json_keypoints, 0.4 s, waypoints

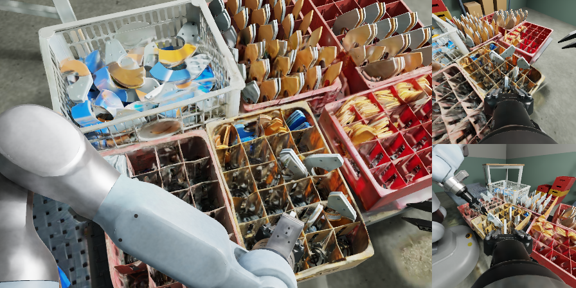R 325 -394 260, 45 69 -57, 84 -54 0, 30. L 328 -160 177, 48 -31 -82, -55 -84 -1, 26. Camera 114 0 987, 47 -3 -88, -6 -100 0
{"right": {"points": [271.9, -477.1, 328.4, 304.4, -380.6, 260.1, 346.4, -407.7, 260.1]}, "left": {"points": [270.7, -123.6, 275.7, 315.3, -179.5, 176.6, 340.5, -141.0, 176.9]}}

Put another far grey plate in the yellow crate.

{"right": {"points": [271.7, -477.1, 328.2, 304.0, -380.4, 260.0, 346.5, -407.8, 260.0]}, "left": {"points": [293.7, -76.6, 340.8, 348.4, -122.8, 242.8, 364.4, -89.8, 243.0]}}
